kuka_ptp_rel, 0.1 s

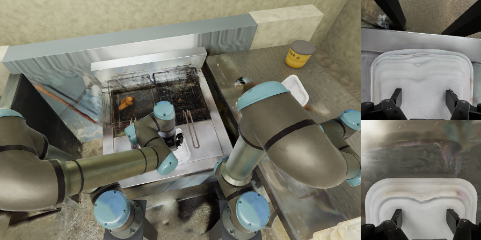R joints 19 -89 128 -129 -90 4, 262 -588 81, 0 1 -100, 96 27 0, 69. L joints 37 -102 139 -128 -90 -70, 301 67 82, 0 1 -100, -30 95 1, 68. Camera -150 -7 982, 57 2 -82, 1 -100 -1

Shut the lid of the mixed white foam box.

L: PTP_REL {A1 0.00, A2 0.14, A3 0.09, A4 -0.23, A5 0.00, A6 0.00}
L: GRIP(68.6)
